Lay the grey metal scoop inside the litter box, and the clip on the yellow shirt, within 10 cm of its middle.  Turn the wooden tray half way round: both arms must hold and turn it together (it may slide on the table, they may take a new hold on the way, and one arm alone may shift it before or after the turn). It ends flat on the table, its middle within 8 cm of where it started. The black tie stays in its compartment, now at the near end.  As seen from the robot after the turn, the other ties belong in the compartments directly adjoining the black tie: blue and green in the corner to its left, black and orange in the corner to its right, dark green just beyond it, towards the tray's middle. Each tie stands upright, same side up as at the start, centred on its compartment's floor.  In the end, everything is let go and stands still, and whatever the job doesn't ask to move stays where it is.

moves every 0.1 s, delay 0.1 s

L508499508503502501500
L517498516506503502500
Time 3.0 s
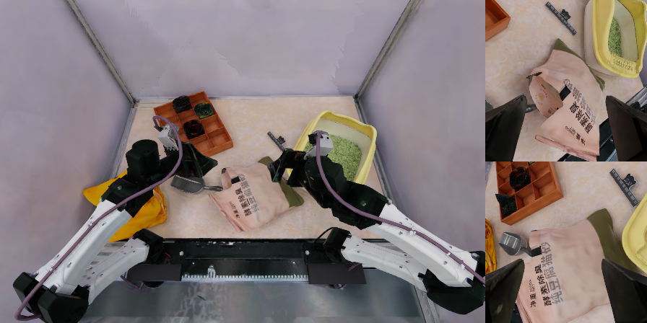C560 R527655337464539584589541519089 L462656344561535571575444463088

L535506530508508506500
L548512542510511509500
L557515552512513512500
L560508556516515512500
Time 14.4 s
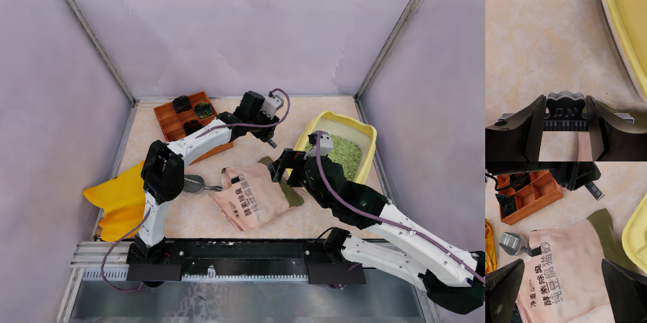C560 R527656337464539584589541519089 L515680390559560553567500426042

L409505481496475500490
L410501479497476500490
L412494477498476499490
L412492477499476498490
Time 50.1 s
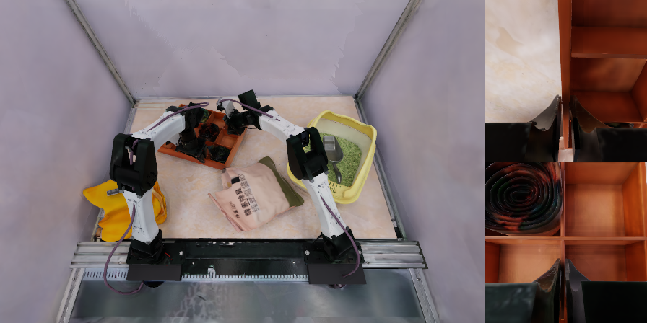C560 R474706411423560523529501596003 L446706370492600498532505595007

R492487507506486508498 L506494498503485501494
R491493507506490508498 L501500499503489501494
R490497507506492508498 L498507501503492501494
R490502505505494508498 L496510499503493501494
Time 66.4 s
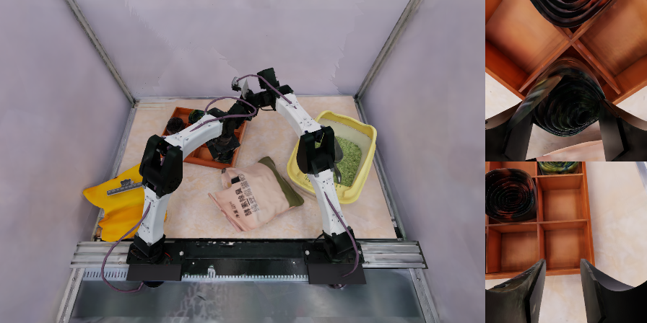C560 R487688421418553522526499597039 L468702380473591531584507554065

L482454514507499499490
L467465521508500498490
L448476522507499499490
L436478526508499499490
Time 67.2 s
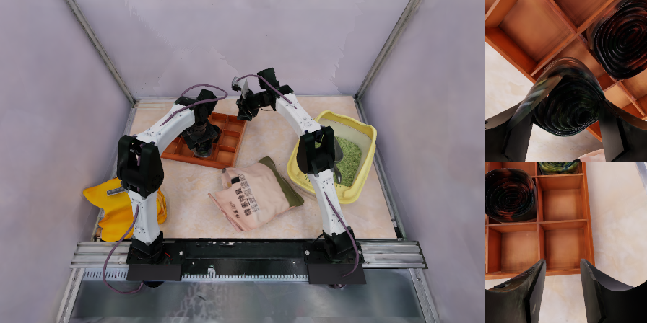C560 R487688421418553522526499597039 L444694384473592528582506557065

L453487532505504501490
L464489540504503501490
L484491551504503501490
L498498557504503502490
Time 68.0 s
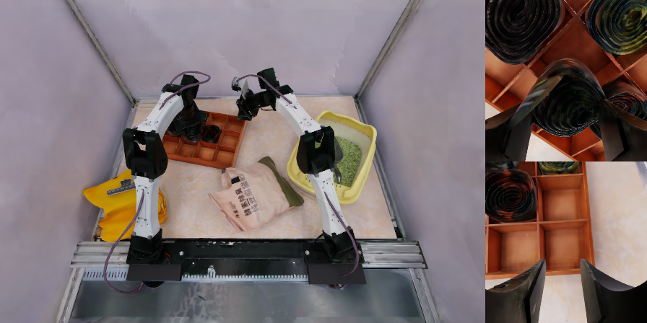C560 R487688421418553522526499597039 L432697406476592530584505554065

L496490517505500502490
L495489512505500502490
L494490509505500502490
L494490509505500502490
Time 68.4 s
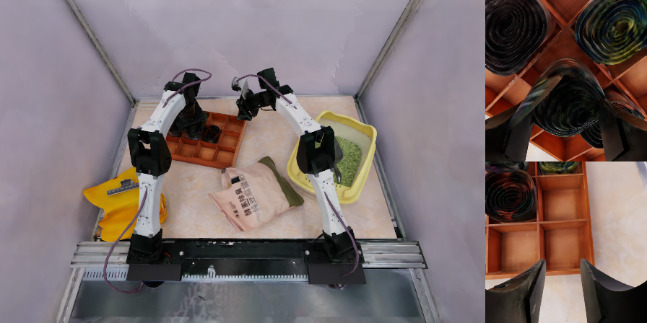C560 R487688421418553522526499597039 L433698409476592530584504554065

L494490509505500502490
L494490509505500502490
L495490509505500502490
L495490509505499501490
L495491508504499501490
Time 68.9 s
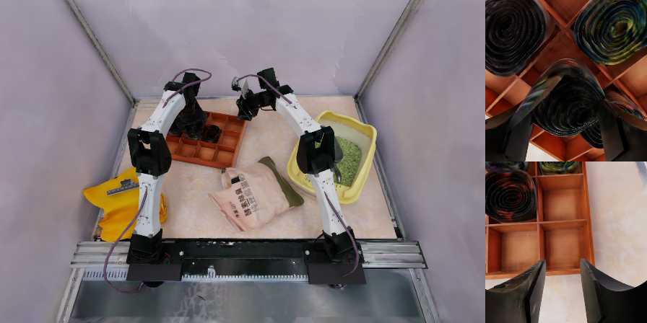C560 R487688421418553522526499597039 L433698409476592531584504553065

L495491506504499501490
L495492505503499501490
L497495502
L498496500
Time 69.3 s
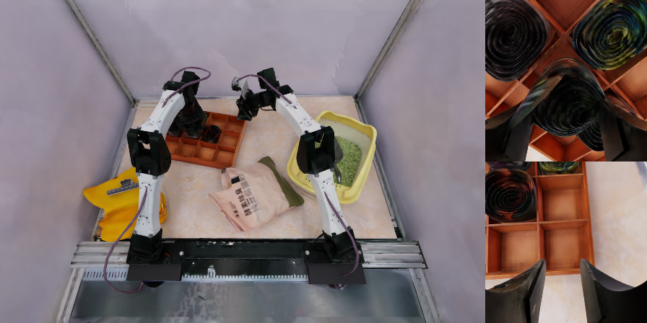C560 R487688421418553522526499597039 L432697411475591533584504554065

L500496500
L501496500
L501496500
L501496500
L501497499
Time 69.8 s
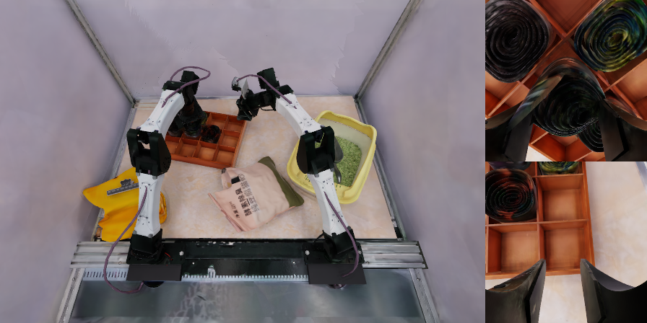C560 R487688421418553522526499597039 L432696411474591534584504554065

L500498499
L500499498
L500499498
L500499498
L500499498
L500499498
hold
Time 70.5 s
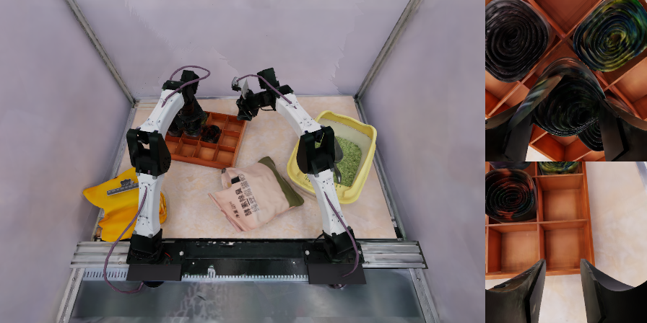C560 R487688421418553522526499597039 L432695411474590534584503554065

L500501498
L500502498
L500503498
L500503499
L500504500500500500490
L499504502501500500490
L499509502
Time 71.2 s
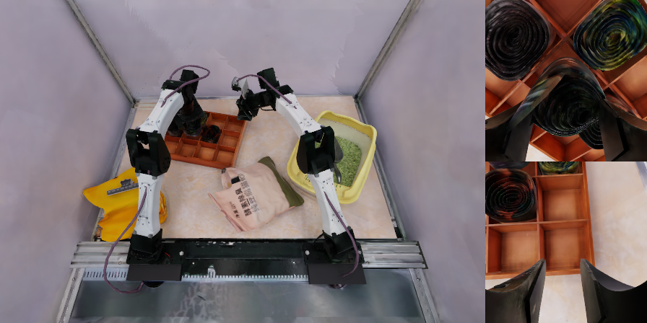C560 R487688421418553522526499597039 L431695411474590534584503554065

L499511505503500499490
L499517506503500499490
L500520507504500499490
L500522508504500499490
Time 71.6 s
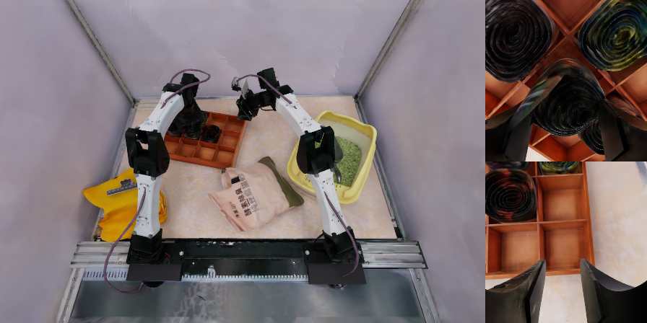C560 R487688421418553522526499597039 L431699410474591533584504554065

L501523507503500499490
L501520507
L501517506502500499490
L500514504
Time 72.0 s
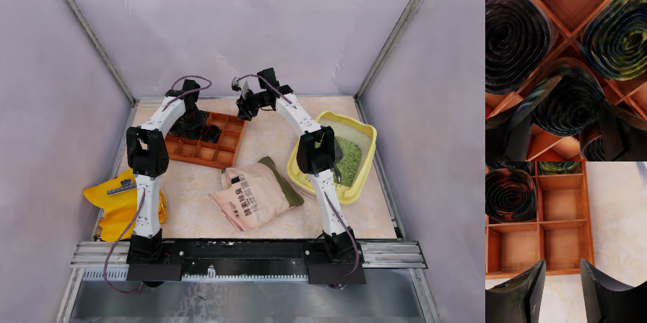C560 R487688421418553522526499597039 L431705409474591533584504554065

L500510503501500500490
L500509502
L500506502
L500506503
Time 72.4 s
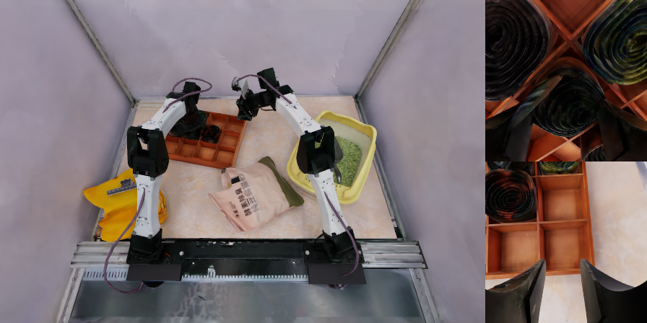C560 R487688421418553522526499597039 L431707409474591533584504554065

L500506502
L500505502
L500505502
L500504502
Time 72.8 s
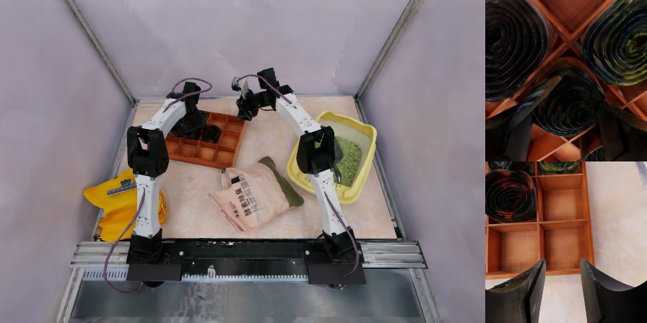C560 R487688421418553522526499597039 L431707409474591534584504554065

L500504501
L500503501
L500503500
L500503500
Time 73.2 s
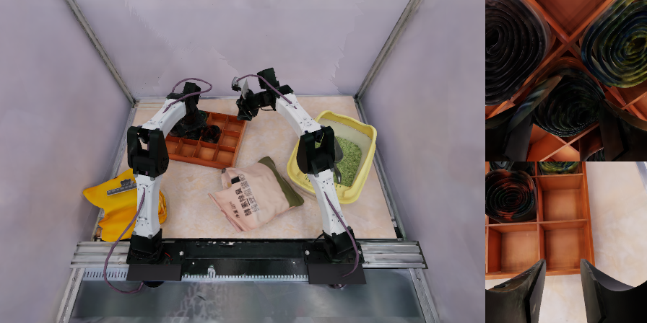C560 R487688421418553522526499597039 L431708410474590535584503554065

L500502500
L500503499
L500503499
L499503499
L500502499
L500502499
L500502499
L500502499
L499502499499500500514
L500502499499500500511
L500502499499500500510
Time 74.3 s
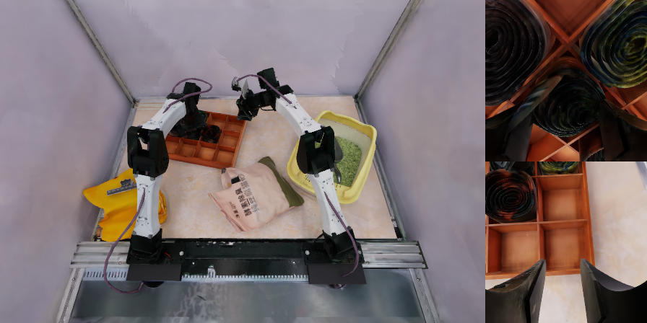C560 R487688421418553522526499597039 L431708410474590535584503554071

hold
L500502499
hold
R495496499502506501500 L499497495497500500500
R490493498504511502500 L498492490495500501500
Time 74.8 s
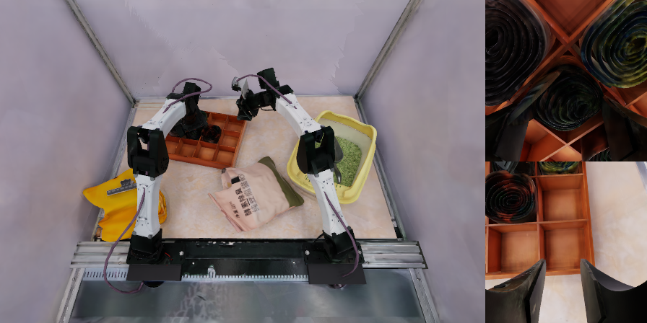C560 R487688421418553522526499597039 L431708410474590534584503554076

R481489488504525502500 L498478491495500501500
R470469484509536503500 L498465492496500501500
R462453480512544504500 L490451491493510498492
R460445484514550505500 L481444487489519496492
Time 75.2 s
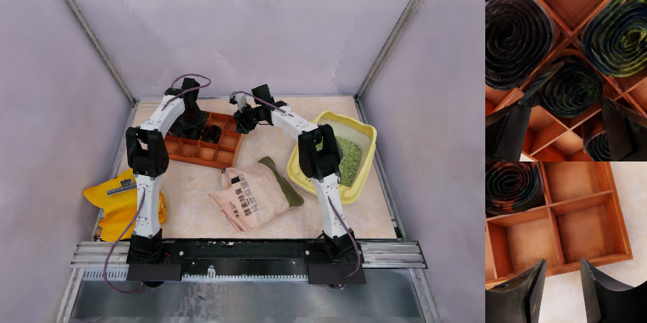C560 R485700410427561532543504590039 L431701409474591533584504554075

R469456486511554503500 L457461476482530494485
R483475484506558500500 L437483465477538494490
R491486483504560499500 L428508453472544494483
R494489481505561499500 L430513454472548492489
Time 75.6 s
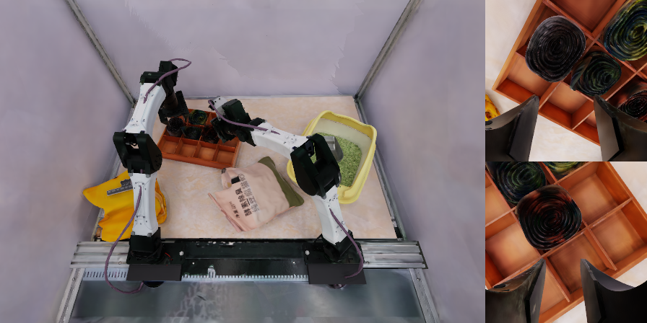C560 R471692398447559561574498567039 L416687407483594529594506534058

R498494483506561499500 L451522470479546492485
R498499488507561499500 L470530485484544493492
R507514492506556498500 L491532489488536494492
R517525492504551495500 L502526496492528494500
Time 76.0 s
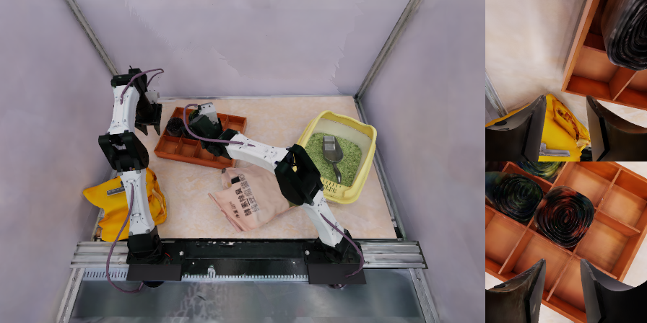C560 R463689388481557580597498525039 L395694398494599512600507499042

R523522495504540496500 L508514499496519495500
R520512499505532497500 L510507500498512495500
R520501499506521497500 L510505500499507495500
R516492500506514497500 L511503500499504495500
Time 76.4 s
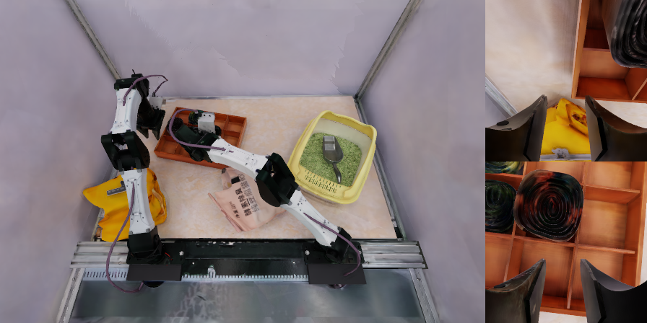C560 R462698386508558581600498491039 L394698398496600508598505481040

R516493497505509496500 L512503500499503495500
R512492498505506496500 L511503500499503495500
R509491499505505496500 L510502500499502496500
R509491499505504496500 L508501500500502497500
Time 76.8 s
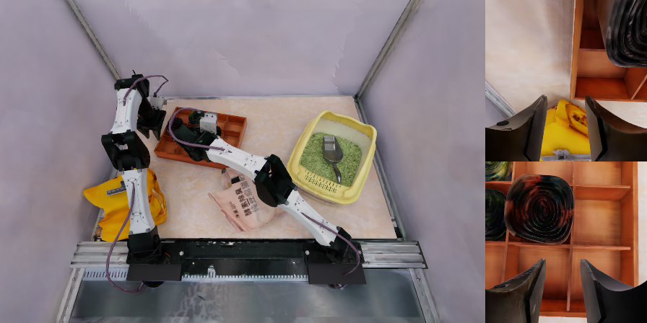C560 R464698386514557581599499484039 L395699397499600507598503479040

R508492499505504496500 L506499501
R505492500504503497500 L503498500
R504493500503502498500 L502498500
R503495501 L501498500
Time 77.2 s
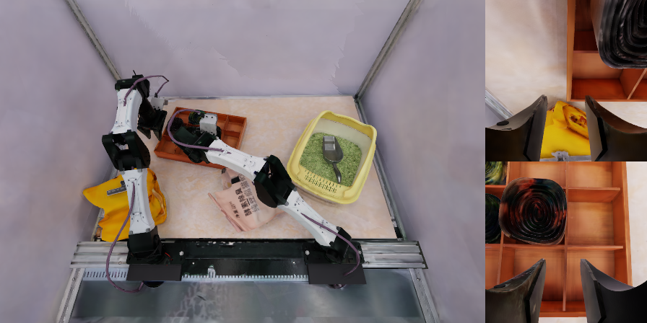C560 R466697385518554582598496481039 L396699397501600507598500478040

R500495502
R499496502
R499497501
R499497501 L499498500
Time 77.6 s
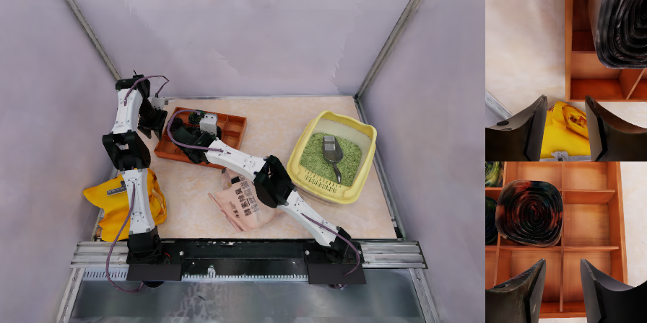C560 R467697385519553583598495480039 L397699397501600506597500478040

R499497501 L499498500
R498497501 L499497501
R499497501 L499497501
R499497501 L499495502
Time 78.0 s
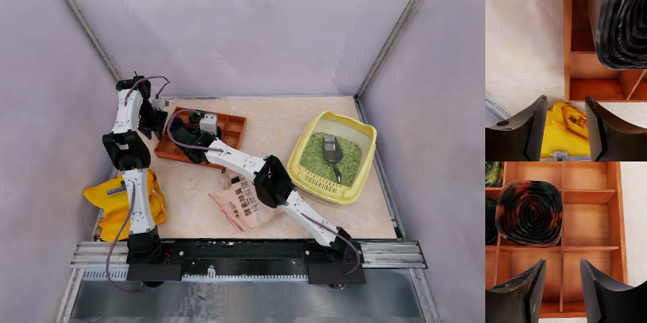C560 R467697385519553583598495480039 L397700397502600505597500478040

R499497501 L499495502
R499498501 L499495502
R499498501 L499495501
R499498501 L499495501
R499498501 L499496501
R499498501 L499498500
R499498500
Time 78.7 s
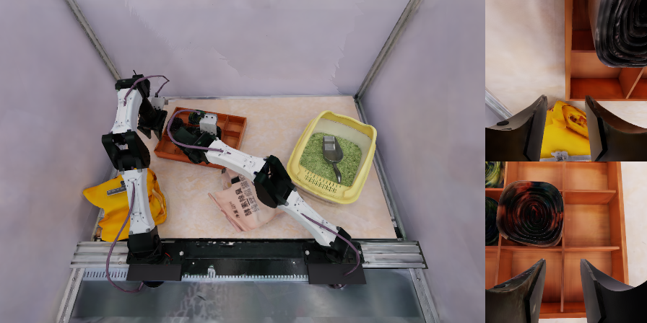C560 R466697385519553583598495480039 L397699397501600507597500478040

L499502499
L499502499
L500502499
R497503503501500502500 L499509504501500501500
R494508505502500504500 L499515509504500501500
R495518505502500504500 L499524508504500501500
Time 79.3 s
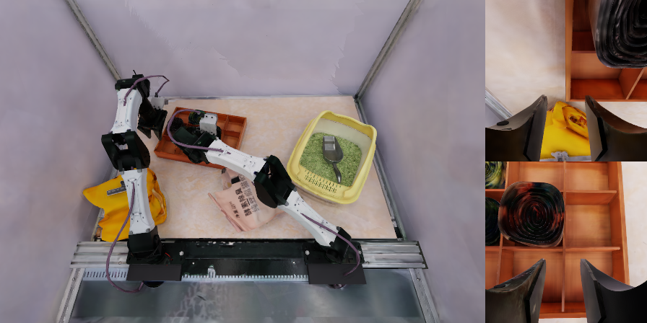C560 R466696385518553583598497480039 L397700397501600507597500478040

R499529502 L500527509504500501500
R501533500499500499500 L500524509504500500500
R501531499 L500521507503500500500
R501523500499500498500 L501516503
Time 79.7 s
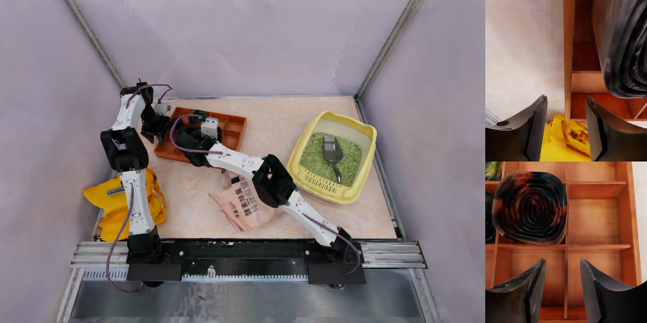C560 R465702385517552584598499481039 L397709397501600507597500478040

R504526498497500496500 L501510500500500500500
R505522498497500496500 L501502501
R505521498497500496500 L500498503
R505521498497500496500 L500498503
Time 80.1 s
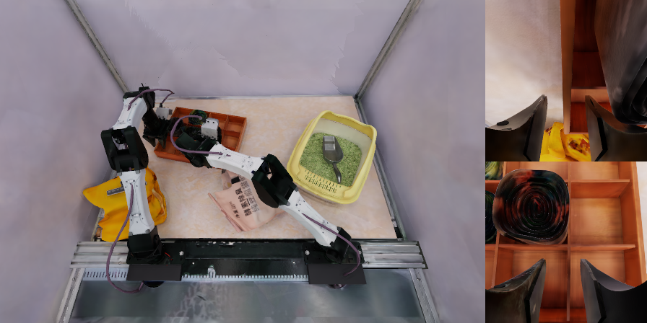C560 R465703386517552584598500481039 L397713396501600506597500478040

R505521498497500496500 L501498503
R505521498497500496500 L501498502
R505521498497500496500 L501498502
R505520498498500496500 L500498502
R504518499498500497500 L500498502
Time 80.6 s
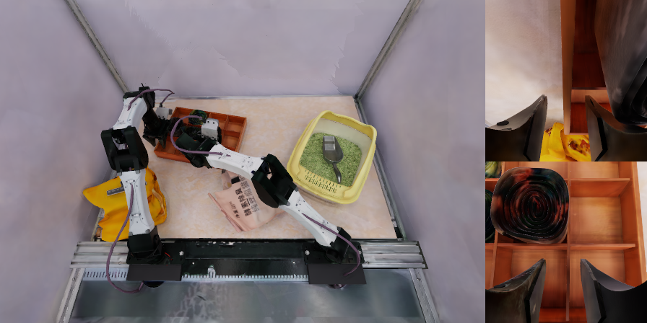C560 R465704385517552584598499481039 L397713396501600506597500478040

R503516499498500497500 L500498502
R501511500 L500498502
R500508500 L500498502
R500504500 L500498502
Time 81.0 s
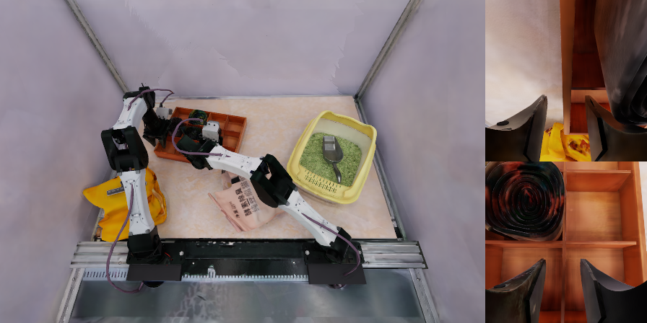C560 R466708385518553583598496481039 L397713396501600506597500478040

R499498501 L500498502
R499494501 L500498501
R499494501
R499494501
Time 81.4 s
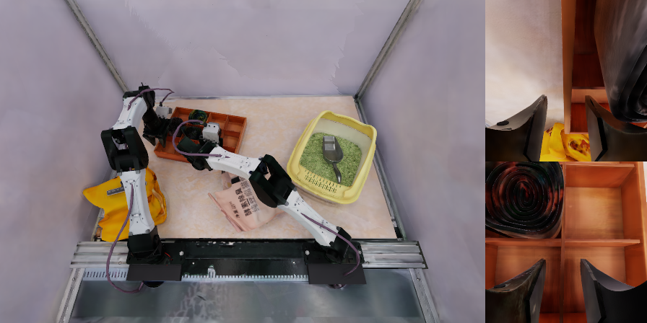C560 R467709385519554582598495481039 L397712397501600507597500478040

R499494501
R499494501
R499495501
R500496501
R500497500
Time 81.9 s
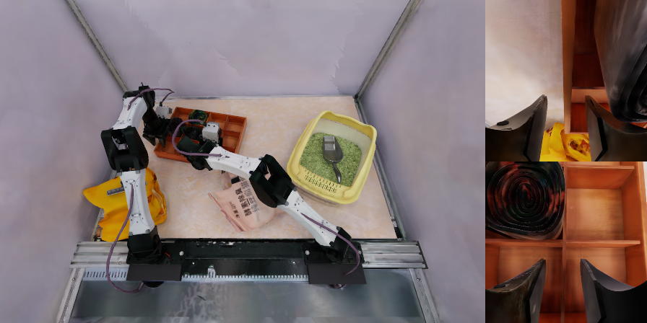C560 R466709385518554582598496481039 L397712397501600507597500478040

R500497500
R500498500
R500498500500500500461 L500500499500500500461
R500499500500500500461 L500500499500500500461
R501499500500500500476 L500500499500500500475
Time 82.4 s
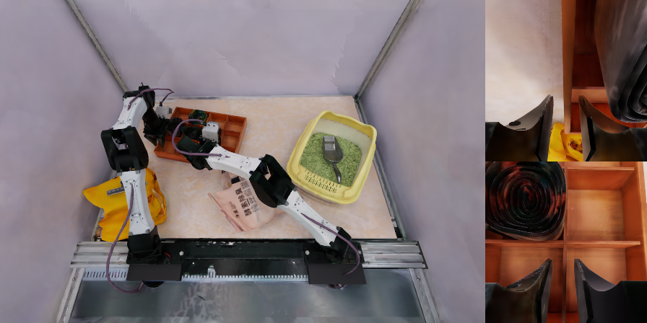C560 R466708385518553583598496481014 L397712397501600507597500477016

L499501499500499500494
L499501499500499500494
L500501499500500500494
R500494499 L500494497499500500494
R500488499 L501487494497500500494
R498480502501499502497 L501480495498499500494
R496472506503497504497 L501474498500498500494
R501471509503494503498 L504476498502494499494
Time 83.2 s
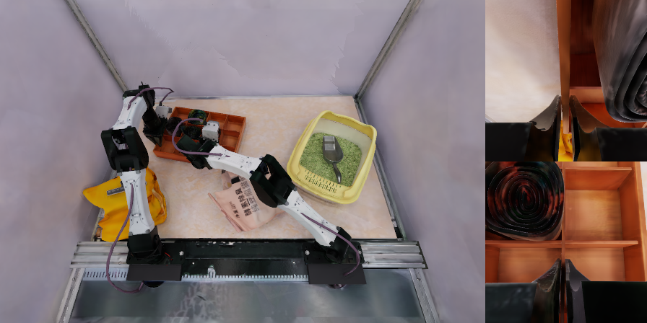C560 R466708385518554582598497481004 L396710397500600506598502478007

R506469511503491502498 L509478498504492498494
R512471515504487501498 L515482494506488498494
R515472520505484501498 L517483491507485498494
R516473526507479502498 L521484488508480499494
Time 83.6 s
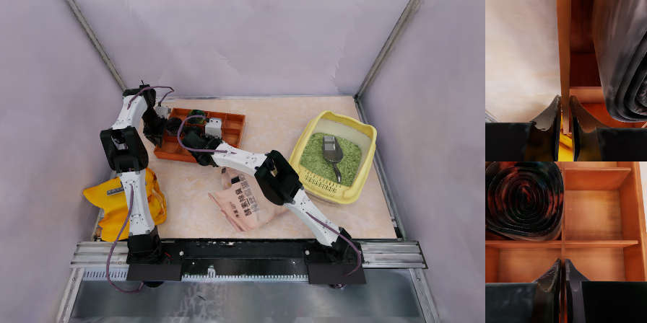C560 R469706387511556582599497489003 L399708392499600503599502486007

R516473533507476502498 L523484487508477499494
R516474537508473502498 L528486484508474499494
R514474539509471502498 L529488481507472500494
R512476539509470502498 L532489479506472500494
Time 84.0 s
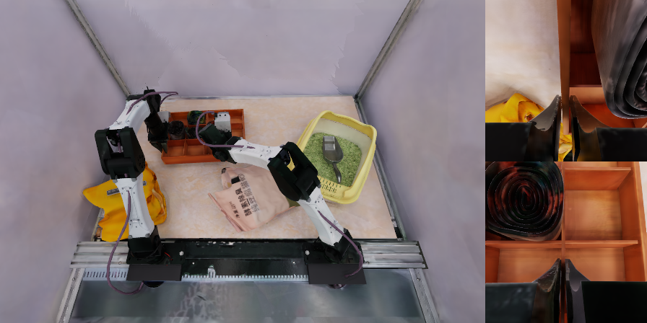C560 R476705394493558581599498510003 L406707384498600504600502508007

R511477537508470501498 L533490478504471500494
R510480535507469501498 L535491479503471500494
R509482533506469501498 L537492477502470499494
R507484530505469501498 L538493477501470499494
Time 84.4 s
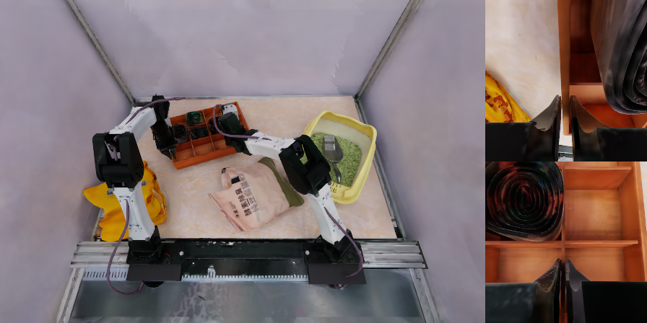C560 R481705404471559575593499537003 L417706376495600506594503534007

R505486528504469501498 L538493477501470500494
R500487527504468502498 L538493479500469500494
R495489528503467502498 L538494480500469501494
R489491528504467504498 L535497483500469502494
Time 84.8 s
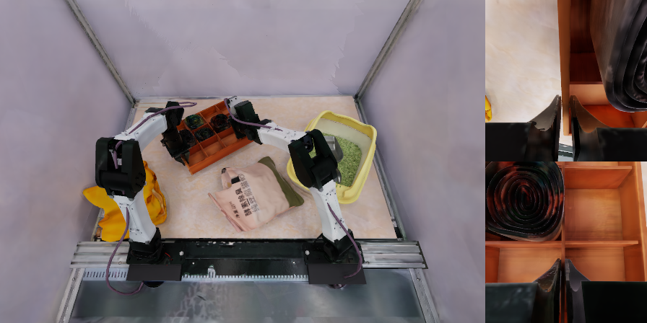C560 R486704412453561564580499560003 L430705368495600504582502557007

R486491527504468505498 L534498484499469502494
R486491523504471506498 L530498487499471502494
R486490520504473506498 L528498489499473502494
R485488516504477506498 L522498493499477502494
